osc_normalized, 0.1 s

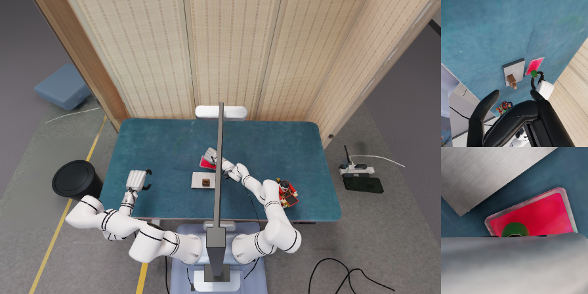R 545 22 51, 0 0 -100, 60 80 0, 38, tips -26 93 125, -43 123 147, -35 73 84, -48 74 69, -61 80 56. L 349 352 213, 31 -64 -70, 90 -4 44, 47, tips 31 86 122, 52 129 139, 44 73 82, 57 75 69, 70 80 55. Camera -156 -2 1303, 54 -1 -84, -1 -100 1

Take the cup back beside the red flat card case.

[0.001, -0.008, -0.004, 0.000, 0.000, 0.000, 1.00, 0.000, 0.000, 0.000, 0.000, 0.000, 0.000, 0.000, 0.000, 0.000, 0.000, 0.000, 0.000, 0.000, 0.000, 0.000, 0.000, 0.000, 0.000, 0.000, 0.000, 0.000, 0.03, 0.000, 0.000, 0.000, 0.000, 0.000, 0.000, 0.000, 0.000, 0.000, 0.000, 0.000, 0.000, 0.000, 0.000, 0.000]
